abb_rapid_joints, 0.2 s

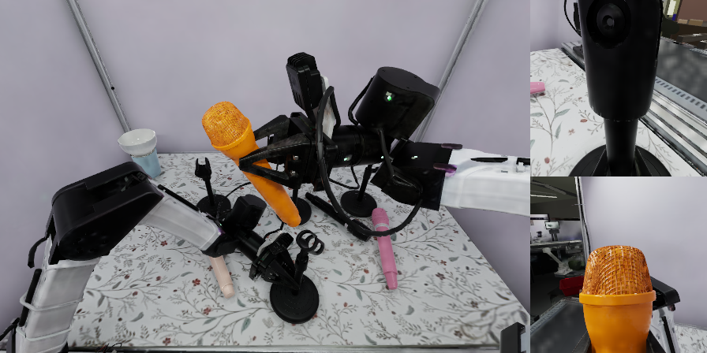R joints 54 90 75 28 -54 12, 147 37 415, -31 94 12, 95 31 -2, 35. L joints -50 129 66 27 74 31, 161 -46 73, -60 -78 -16, -80 60 6, 16. Camera -91 9 579, 77 2 -64, 2 -100 -1
T_ROB_R: MoveAbsJ [53.7,90.0,74.5,28.3,-53.8,12.1], vmax, fine, tool0;
T_ROB_R: g_MoveTo 35.3;
T_ROB_L: MoveAbsJ [-49.9,128.5,65.9,26.9,74.3,30.7], vmax, fine, tool0;
T_ROB_L: g_MoveTo 15.8;

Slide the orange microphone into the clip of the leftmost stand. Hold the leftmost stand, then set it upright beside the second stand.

T_ROB_R: MoveAbsJ [54.0,88.6,71.2,34.4,-55.1,13.5], vmax, fine, tool0;
T_ROB_R: g_MoveTo 0.0;
T_ROB_L: MoveAbsJ [-50.2,129.5,66.1,31.5,78.7,31.2], vmax, fine, tool0;
T_ROB_L: g_MoveTo 0.0;
